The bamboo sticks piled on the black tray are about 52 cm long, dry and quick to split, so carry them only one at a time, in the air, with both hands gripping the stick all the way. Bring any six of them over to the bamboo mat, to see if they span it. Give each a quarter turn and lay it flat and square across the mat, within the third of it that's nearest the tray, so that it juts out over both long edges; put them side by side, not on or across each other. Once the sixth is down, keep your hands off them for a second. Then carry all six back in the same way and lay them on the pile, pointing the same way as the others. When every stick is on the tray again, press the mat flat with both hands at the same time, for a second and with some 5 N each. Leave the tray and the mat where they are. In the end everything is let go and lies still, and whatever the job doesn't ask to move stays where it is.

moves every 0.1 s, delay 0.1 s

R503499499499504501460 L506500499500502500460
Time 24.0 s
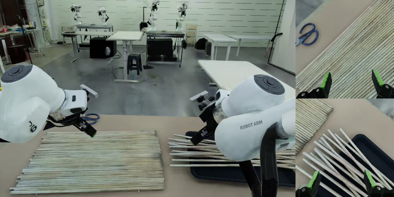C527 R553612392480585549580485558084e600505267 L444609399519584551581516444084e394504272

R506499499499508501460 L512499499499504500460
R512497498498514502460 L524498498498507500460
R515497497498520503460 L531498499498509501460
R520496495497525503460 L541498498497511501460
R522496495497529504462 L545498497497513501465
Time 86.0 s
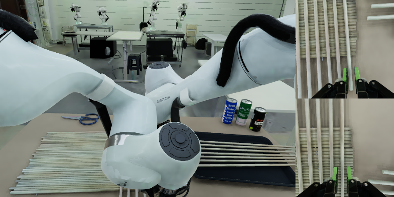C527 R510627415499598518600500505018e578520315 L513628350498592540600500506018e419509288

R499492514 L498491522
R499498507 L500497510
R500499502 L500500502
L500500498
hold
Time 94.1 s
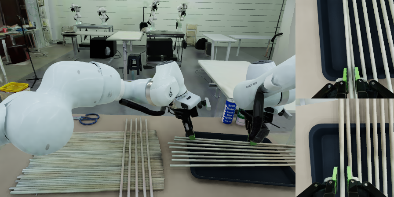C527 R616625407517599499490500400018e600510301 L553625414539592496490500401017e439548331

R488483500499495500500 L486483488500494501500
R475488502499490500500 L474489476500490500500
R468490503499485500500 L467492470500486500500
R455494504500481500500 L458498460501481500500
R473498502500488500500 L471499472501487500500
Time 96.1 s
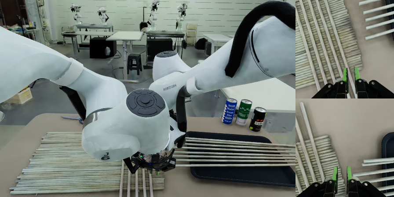C527 R513622417501598518600500492018e578519313 L508621360503592539600500491017e413507287

R470512506499487500500 L496517504500486500500
R478512504499490500500 L497517503500490500500
R488510502500494499500 L498513502500494500500
R492507502500497500500 L498510502500496500500
R497503502 L498505501
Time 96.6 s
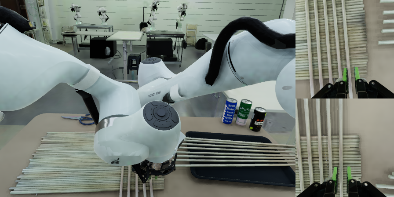C527 R504628418499599517600500505018e574524318 L507628361498592539600500505017e417508290

R500500502
hold
hold
hold
hold
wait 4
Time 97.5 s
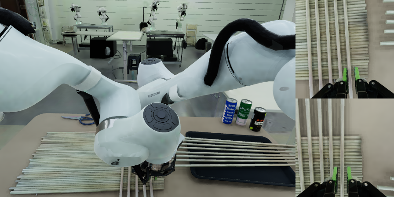C527 R504628418499599517600500505018e573525319 L506628361498592539600500506017e417509291

R500508500 L499508500500501500500
R499516500 L498516500
R499519501 L499518500
R500514502 L501514501
R501506501 L501506501
R500504500 L501504501
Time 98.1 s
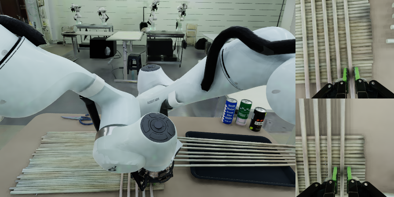C527 R504634418499599516600500505018e573526320 L506634361498592539600500505017e419510292

R499503501501501499483 L501503501500500500483
R500502501501501499483 L501503501500500500483
R500501502501500500486 L500503500500500500486
R500500501501500500494 L501503500500500500494
R500497501501500500494 L501499499500500500494
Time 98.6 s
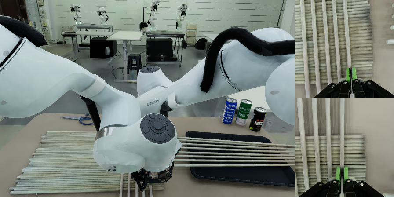C527 R504634418499599517600500505006e572526320 L506634361498592539600500505006e419509292

R500494501501500500494 L501496499500500500494
R500487501 L501488499
R500482500 L500483499
R500488500 L500488498
R500497500 L500497498
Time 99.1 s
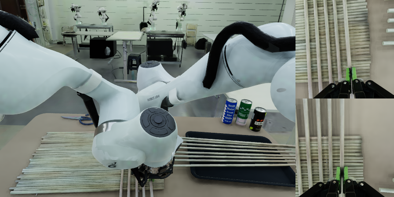C527 R504628418499598518600500505006e573525319 L506629362498592540600500504006e417509291

R500503500 L500502498
hold
hold
hold
R507494500500503500494 L501493498500503500494
R515488499500507500494 L502486497500507500494
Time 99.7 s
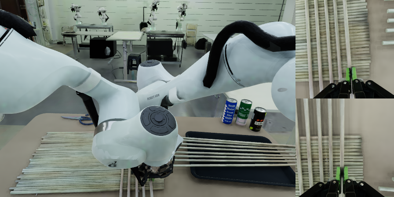C527 R504629418500599517600500503006e574523317 L506629362498592539600500503006e416508290

R529485496500513500494 L504481495500513500494
R538487493500517500494 L504483494499517500494
R550492491500521500494 L507489498499521499494
R556494491501524500494 L508492501499524499494
R559497490501525500494 L510496507500526499494
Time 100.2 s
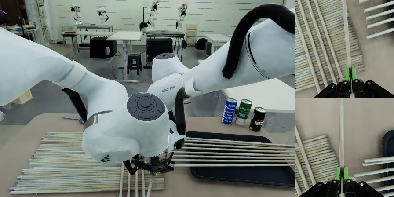C527 R530622415507599516593499464006e581516309 L510621361513592537594501465006e412507287

R557499490501525500494 L510497510499525500494
R558500491500525500494 L513499516499525499494
R559501491500525500494 L516501519499525499494
R559501491500525500494 L521502524500526500494
R559500490500525500494 L523502526499526501494
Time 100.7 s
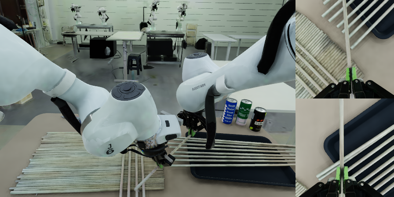C527 R557622410512599512570500429006e589510301 L516620370528592529570501429006e415509293

R559499490500525500494 L528501530499525500494
R558499490500525499494 L530501533498525500494
R558500490500525499494 L535502536499526500494
R559500490500525499494 L539502538499526501494
R559501490501525500494 L546503539499526501494
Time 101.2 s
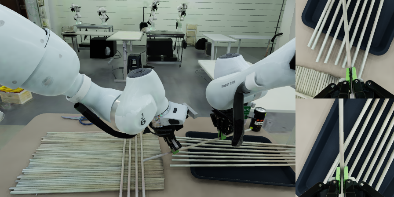C527 R588622405516599505529500404006e596508296 L533621389538592513529501404007e426520309

R558503489500525499494 L549504540498526501494
R548505492500521499494 L545507536498522501494
R539506495500517499494 L539508531499518501494
R527509496500513500494 L529509522500513501494
R520510497500509500494 L522509516500509501494
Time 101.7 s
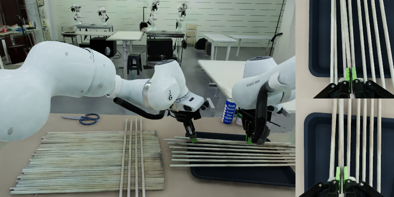C527 R614625401517598498491499400006e600508295 L556625406540592496491500400007e439543328

R510510499500505500494 L512509510500505501494
R505509499500503500494 L507509506500503501494
R501507500 L502507503
R499506500 L501506502
R498504500501500500514 L500503501501500500514
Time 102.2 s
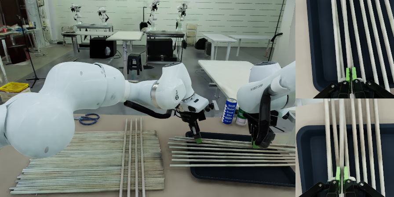C527 R616628401517598497488499401006e601508297 L559628408539592494488499401007e444553332

R498502500501500500511 L500502501501500500511
R499501500500501500511 L500501501501500500511
R500500498 L498500502
L498500502
L498501502
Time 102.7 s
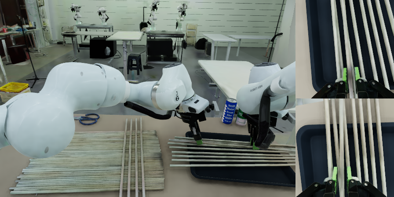C527 R616629401517598498487500401018e601508297 L559628407539592495487500401018e444553332

L499501502
hold
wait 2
R499493500 L500493500
R499486500 L500486500
R493482501500497500500 L492482495500498501500
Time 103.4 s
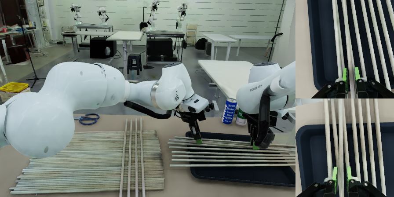C527 R616626401517598498487500401018e600508296 L559626408539592496488500401018e442549330

R487483501500494500500 L485484490500495501500
R474489503500489500500 L471490480500489500500
R466491505500485500500 L463493473500485499500
R453495507500480500500 L453497465500481500500
R471498504500488500500 L469499475500487500500
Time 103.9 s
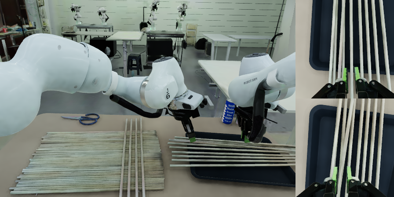C527 R600620403517599502512500401018e599507294 L544620398539592504510500401018e432531321

R467499506500487500500 L467500472500485500500
R457500509500478500500 L463502468499477499500
R435499511501474500500 L450500457501474500500
R437501510500475500500 L457498456501475500500
R444500512500476500500 L463501464501475500500
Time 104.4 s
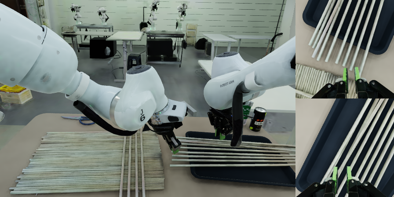C527 R571620407515598509552500415018e593509297 L522619378534592519552499414018e419512300

R442500512500475500500 L468502469501474500500
R439500510500475500500 L470500469501474501500
R440500511500475500500 L475499474501475501500
R440500512500475501500 L477500478501474501500
R440500512500475501500 L480501483501474501500
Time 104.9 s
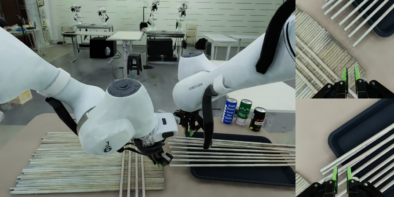C527 R541620412510598514584500445018e585513304 L510620365522592532583499445018e411506287

R441500511500475500500 L483499485501474501500
R439501511500475500500 L486500490501474500500
R439502511500475500500 L487502495500475500500
R448505510500479500500 L489508500500478501500
R457508508500482499500 L492512503500481501500
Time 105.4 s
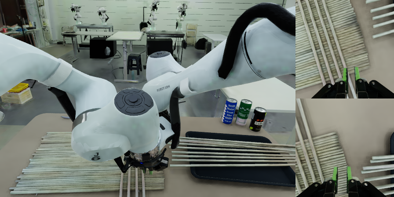C527 R509622416502599517599500488018e576520313 L502621361505592538599500488018e409506284

R469512507500486499500 L496516504501486500500
R476512506500490500500 L497516504501490500500
R487510504500494500500 L498512503500494500500
R492506503500497500500 L500510502500497501500
R497503502 L500505502
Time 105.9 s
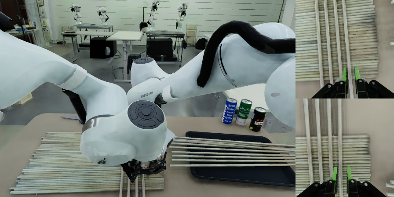C527 R497628418499599517600500505018e570526319 L500628362498592539600500505018e413507288

L500502501
hold
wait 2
R501507500 L499508500
R500515500 L498516500500501500500
R500518500 L499518500
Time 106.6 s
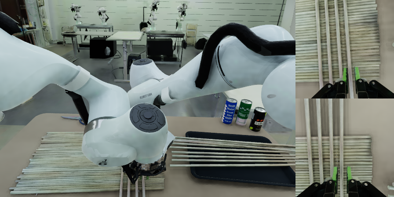C527 R498630418500599516600499505018e570527320 L499631362497592539600501505018e414507289

R499514501 L500514501
R500506500 L500506501
R500504500 L501505500
R500503501501501500483 L501503500500500499483
R499502501501501500483 L501503500500500499483
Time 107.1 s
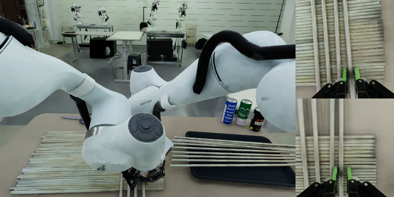C527 R498634418500599517600500505010e569529321 L499634362498592540600500505011e416508291

R499500501501500500486 L500503500499500500485
R500500500500500500494 L500503499499500500494
R500497500500500501494 L500499499499500500494
R500493500500500501494 L500496499500500500494
R500486500 L500488499
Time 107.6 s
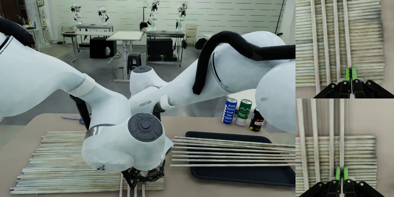C527 R497634418499599517600500504006e569528321 L499634363498592539600500505006e415508291

R500482500 L500483498
R500488499 L499488498
R499497500 L499497498
R500503500 L500502498
hold
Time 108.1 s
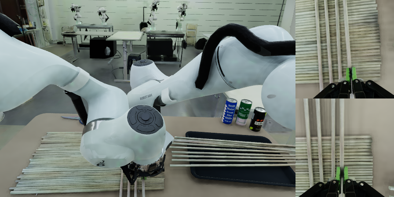C527 R497629418499599517600500504006e570526319 L499630362498592540600500505006e413507288

hold
hold
R508494499500503500494 L502493498499504500494
R515488498500507500494 L503486496499507500494
R530484494501513500494 L506481494500512499494
R539486491501516500494 L506483492500516500494
